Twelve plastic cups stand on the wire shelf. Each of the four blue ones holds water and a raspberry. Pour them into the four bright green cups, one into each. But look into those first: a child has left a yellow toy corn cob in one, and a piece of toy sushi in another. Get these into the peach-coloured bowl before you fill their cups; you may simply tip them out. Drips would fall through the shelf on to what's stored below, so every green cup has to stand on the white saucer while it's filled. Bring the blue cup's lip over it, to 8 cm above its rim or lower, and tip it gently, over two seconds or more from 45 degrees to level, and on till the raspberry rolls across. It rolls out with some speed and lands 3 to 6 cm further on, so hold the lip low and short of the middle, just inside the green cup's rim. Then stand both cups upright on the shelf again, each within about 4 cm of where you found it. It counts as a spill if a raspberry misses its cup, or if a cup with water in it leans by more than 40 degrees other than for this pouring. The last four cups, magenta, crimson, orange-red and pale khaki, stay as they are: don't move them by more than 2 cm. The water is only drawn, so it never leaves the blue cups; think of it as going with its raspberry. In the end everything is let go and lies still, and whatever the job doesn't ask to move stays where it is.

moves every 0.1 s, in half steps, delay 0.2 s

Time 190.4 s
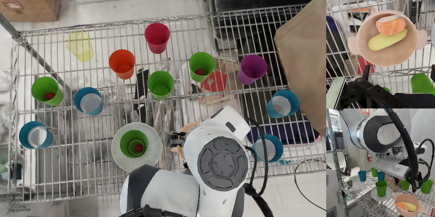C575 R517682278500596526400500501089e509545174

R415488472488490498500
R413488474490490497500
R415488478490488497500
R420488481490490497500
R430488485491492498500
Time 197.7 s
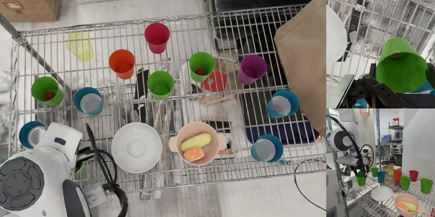C575 R442687263489598517409497458074e485549172

R492500488501496493490
R490500490501498493490
R495498493501498493490
R500496497501500493490
R504494501502500494490
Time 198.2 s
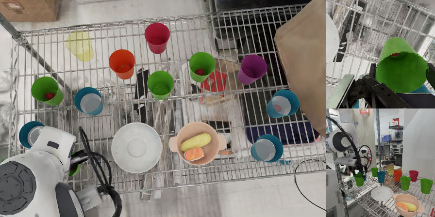C575 R438689260489598516410498456074e484549172

R507492503
R509490505
R509490505
R509490505
R507490503
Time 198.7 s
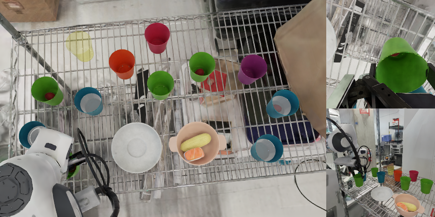C575 R438689260490598516411498455074e483550172

R504492501
R501492498
R501494496
R501494496
R503496497
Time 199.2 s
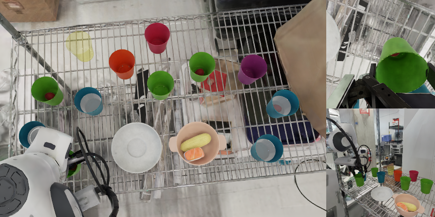C575 R438688261492598518410500456074e483549171

R504498495
R504500495
R501500496
R501502496
hold
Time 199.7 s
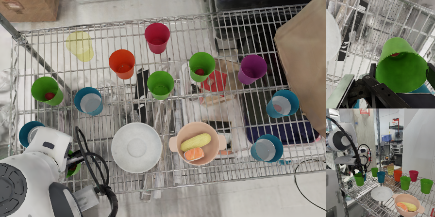C575 R439688261492598517410500456074e483549171

hold
R501518498
R500538500498500499490
R499546502
R496552505
R495544509
R493534515
R489522520
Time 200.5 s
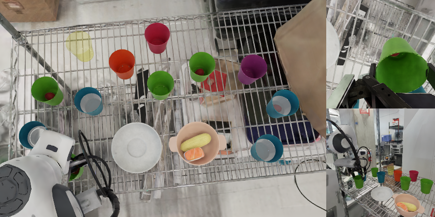C575 R440692259493599515410500456074e482550172

R488516524
R487514526
R487514526
R488514524506500502515
R489516520504500501515
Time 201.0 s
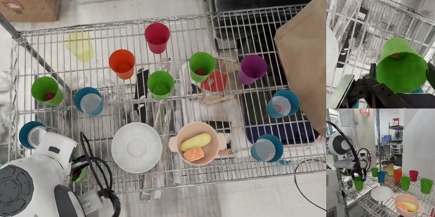C575 R440693258493599515410500456074e482552173

R491514514503500500515
R495508509503500500508
R497502503
hold
R503494497
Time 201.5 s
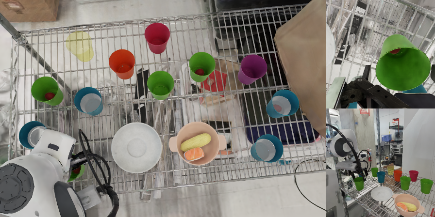C575 R438696261493598517410501456089e481554174

R503494497
R503494497
R503496497
R503496497
R503466497498502499500
R503438497
R520426511497506500500
R539424519496510499500
R559442529496512499500
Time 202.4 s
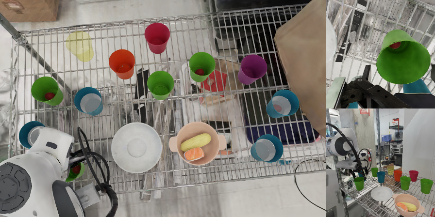C575 R438691263493598519410501456089e481553174

R569462538494514501500
R573480546494514501500
R572490551493512502500
R568496553493512502500
R563502556493510502500
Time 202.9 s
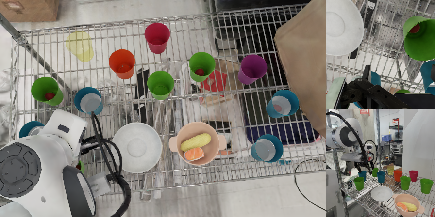C575 R450682272495598520407503464089e486549173

R560508559495510503500
R558512562493508505500
R559516563493508505500
R560516566493508505500
R560516566495508503500
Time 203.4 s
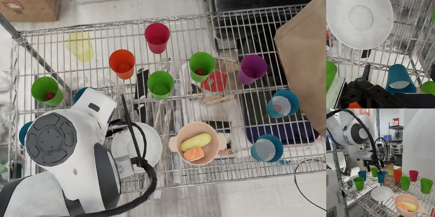C575 R462681281497598521404503472089e490551176

R560514566495508503500
R557516567493508505500
R557516567493508505500
R558516568495508506500
R558516568495508506500
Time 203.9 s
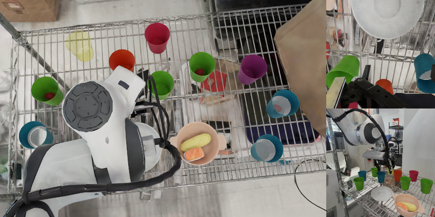C575 R475681293499598521402503480089e494556181

R558516568495508506500
R557516569495508506500
R537516553495504506500
R532518549495504506500
R529518544495502506500
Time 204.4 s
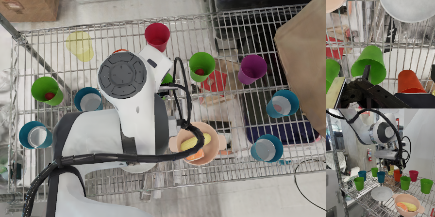C575 R489680305501598521401503489089e498563186

R528518541495502506500
R520516532495500506500
R519516528495500506500
R514516524495500506500
R512514523497500507500
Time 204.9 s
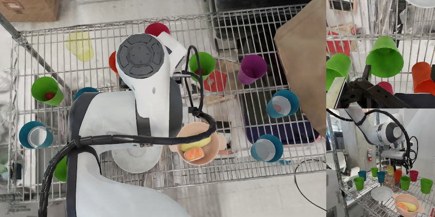C575 R494681311502598521400504492089e500569189

R512514520495500509500
R512514517495500509500
R512514517494500508500
R510514516495500506500
R509514515495498506500
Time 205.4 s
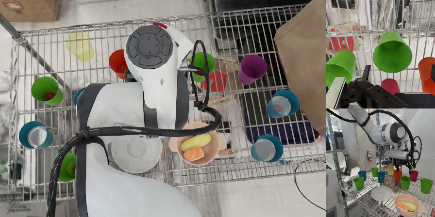C575 R497681315502598521400503494089e502572191

R504516511497498507500
R501516506497498507500
R499516502497498507500
R497514500495498506500
R497512500495498506500
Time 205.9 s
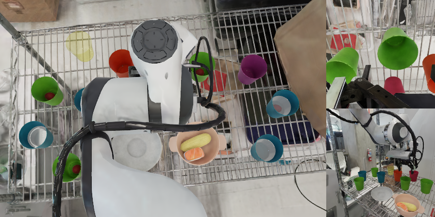C575 R499681317502598521400503495089e502575192

R497512500495498506500
R499512502497496507500
R499510502498496506500
R499506502
R496502499
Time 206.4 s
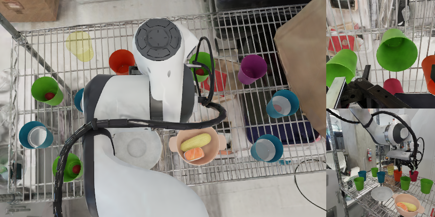C575 R499683317500598519400501495089e503576192

R493498499
R494496498
R497496497
hold
R501498496
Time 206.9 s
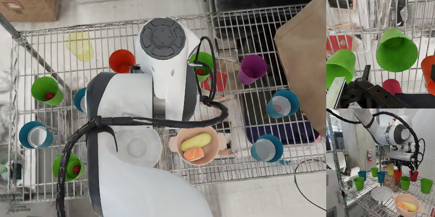C575 R499683317499598519400500494089e503577193

R503498497
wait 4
R500522497
R501544498
R501568498
R502586501
R502574507
R500554516
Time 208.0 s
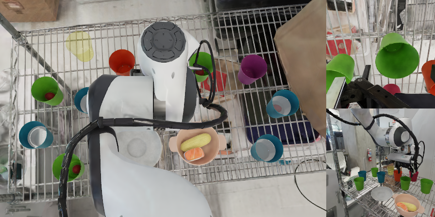C575 R499689315498599516400499494089e503579193

R501530521507500498500
R500512523507500498500
R500504523507500498500
R501502521507502498500
R501506518506502499500
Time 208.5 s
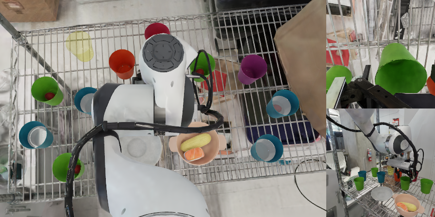C575 R499695314499599516400500494089e503583194

R502506517
R500508516
R501506511
R501504508503502500460
R502502504501502498460
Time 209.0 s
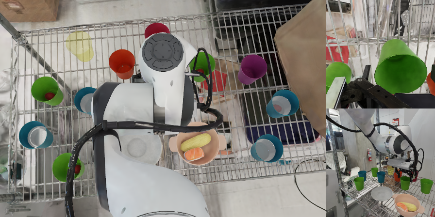C575 R499695316498598518400500493089e503584195

R502498501501502498460
R503498500500502500460
R503498497498500499460
R503500497498500499460
hold
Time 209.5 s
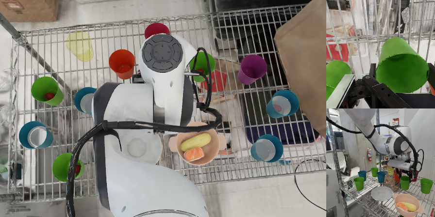C575 R499696317499598519400500494074e503585195

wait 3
R498478496
R499456494
R492436475498496499490
R485420455
R475426423496494499490
R471438399496492499490
R468454384496490499490
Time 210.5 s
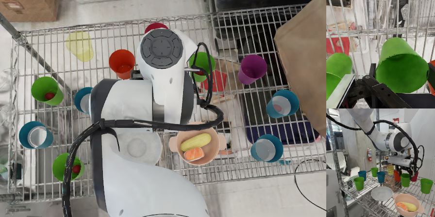C575 R497688317498598520400500493074e503580193

R468468374497490497490
R469476370497490497490
R469480370498488499490
R471482368498488499490
R471482371500488497490
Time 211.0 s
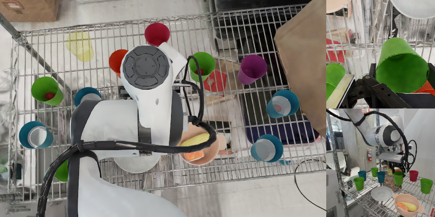C575 R491684303498598519400500491074e500564187

R478482397501490498490
R478482403501490498490
R481484412500490500490
R483486416500490500490
R486486432500492500490
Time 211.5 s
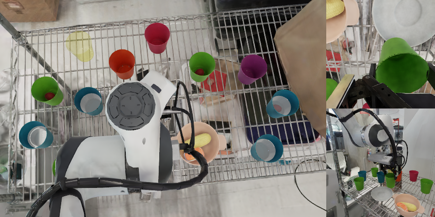C575 R487684290498598518401500488074e498555181

R485488439501492498490
R486488445503492500490
R485490449503492500490
R486492450503492500490
R487490453500492500490
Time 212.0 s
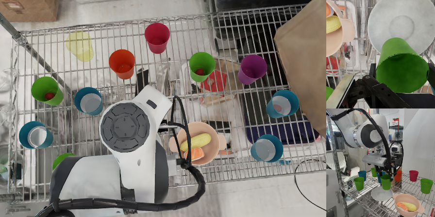C575 R485685282498598518401500486074e497551178

R487490456500492500490
R486488457502494501490
R487488462503494500490
R489488466503494500490
R490486471503494500490
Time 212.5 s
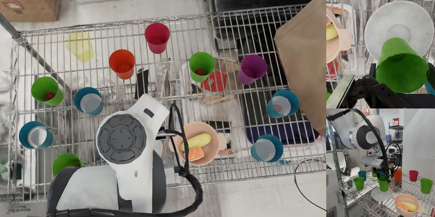C575 R484686278497598518401500485074e497550177

R493484474
R493484477
R493484477
R493486477
R495490481
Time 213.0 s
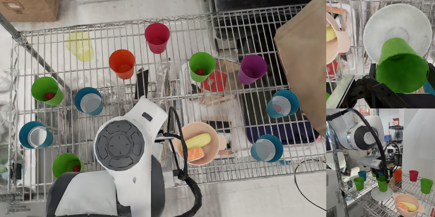C575 R483686277498598518401500484074e497549176

R499494489
R501500496
R502504501
R502506504
R501504506
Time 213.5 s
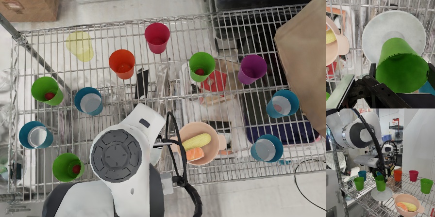C575 R482684273497598519402500482074e497546173

R502504507
R502504507
R501504508
R499504507
R499504507
R499504507
R498504506
R498532509
R497562507500500503490
R497568507
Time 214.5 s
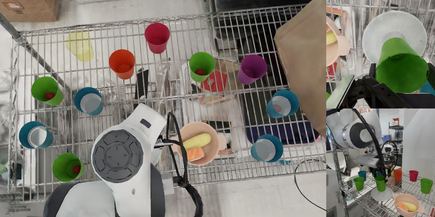C575 R482684274497598519402500483074e497547174

R499564507
R499542507
R498522509
R497506507
R497502503
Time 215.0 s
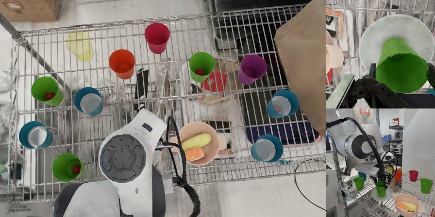C575 R482694274496598519401500483074e497552179

hold
hold
R500502500499498502515
R500502500499498502515
R500502500499500502515
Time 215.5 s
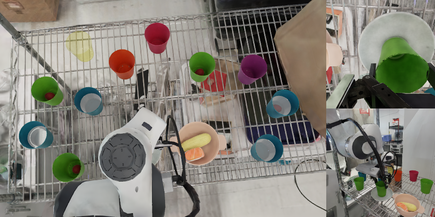C575 R482694275496598519401500483074e497553179

R498502499499500502508
hold
hold
hold
hold
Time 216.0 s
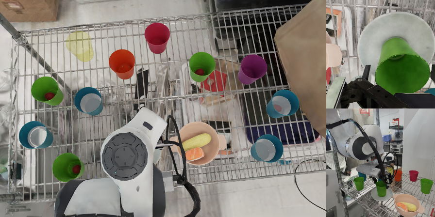C575 R482695275495598519402499482089e497553179

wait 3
R501470498
R501440498500502500500
R526428503501510498500
R552424506501516498500
R579440507501522498500
R595460507500524497500
R599476505500526497500
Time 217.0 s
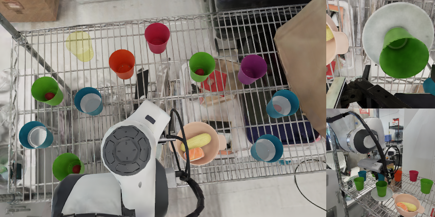C575 R486686278496598521401499486089e499550177

R597484507500526497500
R592488510501526498500
R590488516501526498500
R590488519501526498500
R590492522501528498500
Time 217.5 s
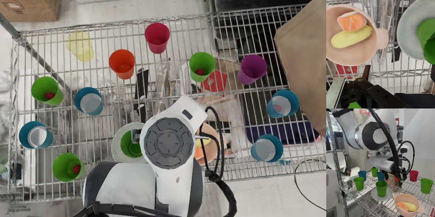C575 R505684281499597522400500499089e504548177

R591496525503528497500
R591500527503528497500
R591504527503526497500
R591506530501526498500
R591506530501526498500
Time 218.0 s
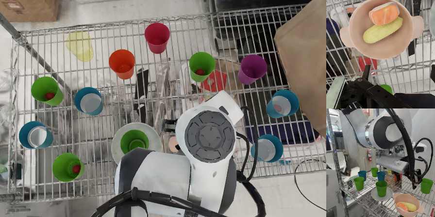C575 R520682285503597524401500512089e508549178

R593504532501526498500
R593504532503526497500
R592504533503526497500
R592504533503526497500
R593504534503526497500
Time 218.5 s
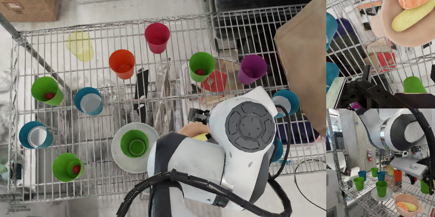C575 R539682290507597525403500526089e513553181

R593504534501528498500
R595504536501528498500
R595504536503526497500
R593504537503526497500
R593504537503526497500
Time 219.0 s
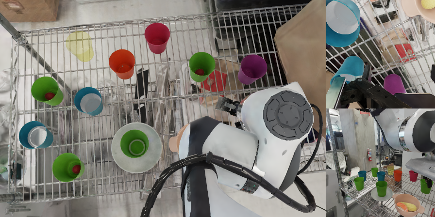C575 R556682294511596525408500539089e518558184

R593504537503526497500
R589504536503526497500
R579504533503522497500
R566504530503520497500
R544504525501514496500
